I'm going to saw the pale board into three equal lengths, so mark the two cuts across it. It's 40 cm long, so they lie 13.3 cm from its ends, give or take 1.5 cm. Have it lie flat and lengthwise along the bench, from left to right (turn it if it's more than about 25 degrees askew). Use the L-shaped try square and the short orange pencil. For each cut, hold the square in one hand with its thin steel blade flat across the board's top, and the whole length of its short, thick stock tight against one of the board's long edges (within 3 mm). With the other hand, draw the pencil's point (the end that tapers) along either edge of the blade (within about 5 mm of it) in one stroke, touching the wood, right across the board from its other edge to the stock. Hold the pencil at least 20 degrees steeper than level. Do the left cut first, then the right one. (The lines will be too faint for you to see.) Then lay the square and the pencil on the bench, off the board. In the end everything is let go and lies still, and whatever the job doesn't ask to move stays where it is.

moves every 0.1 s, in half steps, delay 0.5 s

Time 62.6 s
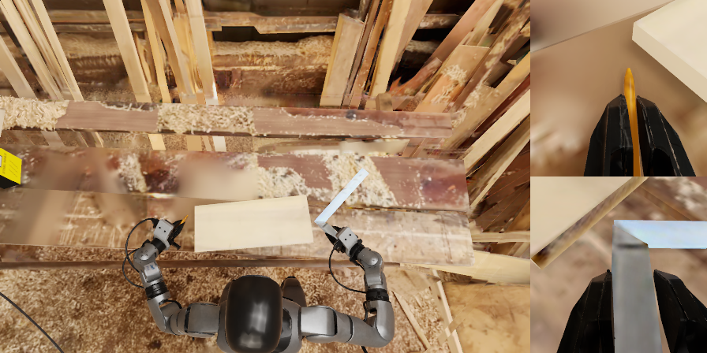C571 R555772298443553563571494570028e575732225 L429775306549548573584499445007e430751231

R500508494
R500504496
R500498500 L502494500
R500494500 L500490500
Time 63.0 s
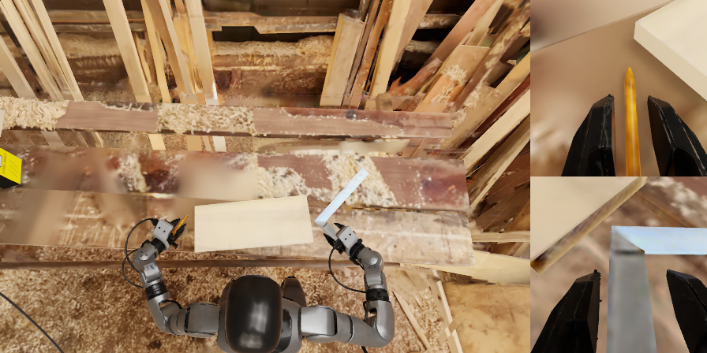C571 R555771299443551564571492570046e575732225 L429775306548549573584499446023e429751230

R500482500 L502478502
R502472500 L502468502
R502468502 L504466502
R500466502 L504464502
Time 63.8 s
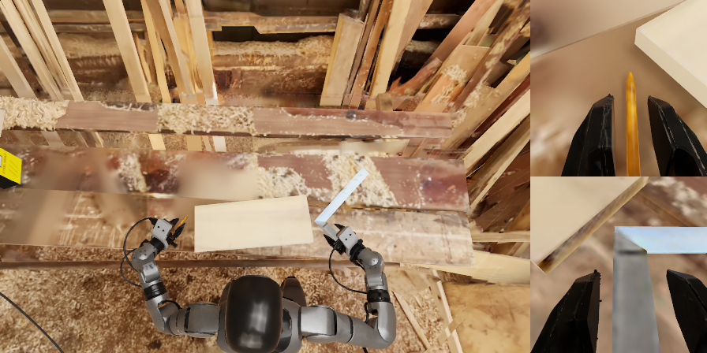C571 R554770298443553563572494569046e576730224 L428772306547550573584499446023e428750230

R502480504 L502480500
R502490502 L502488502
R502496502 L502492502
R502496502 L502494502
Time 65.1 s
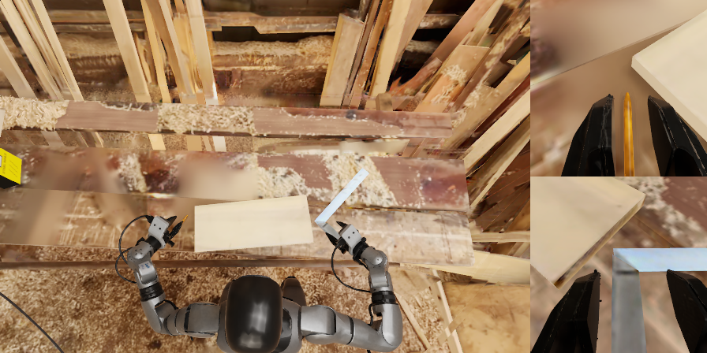C571 R554761298443552564572493569046e578725223 L429764306548549573584499446023e426747230

hold
hold
hold
hold
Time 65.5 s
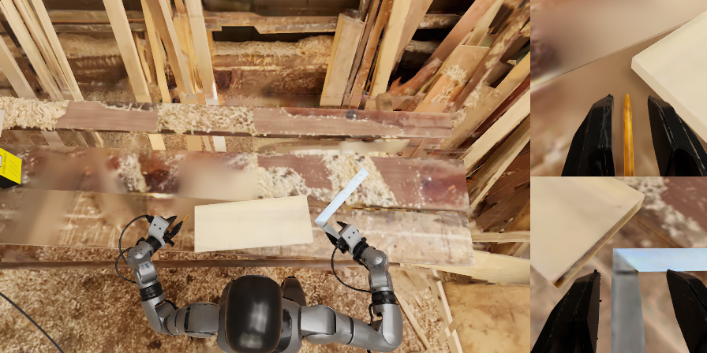C571 R555761298443552564572493569046e578725223 L429764306548549573584499446023e426747230

hold
hold
hold
hold
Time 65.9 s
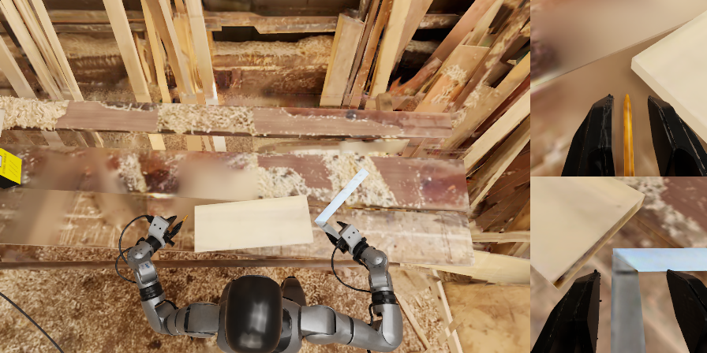C571 R555761298443552564572493569046e578725223 L429764306548549573584499446023e426747230

done
